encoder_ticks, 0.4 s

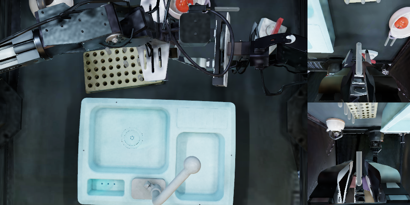R joints -34 -11 46 -67 -32 -127, 142 -53 216, 4 94 -34, -100 4 0, 24. L joints 19 13 -13 -9 60 17, 141 -43 251, 3 -51 -86, 100 5 0, 8. Camera 3 1 875, 4 0 -100, 1 -100 0
1665,1928,2567,1282,1686,602,24,2263,2195,1902,1950,2726,2238,8

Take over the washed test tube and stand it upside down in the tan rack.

1614,1846,2607,1203,1679,711,25,2262,2196,1900,1950,2727,2237,0
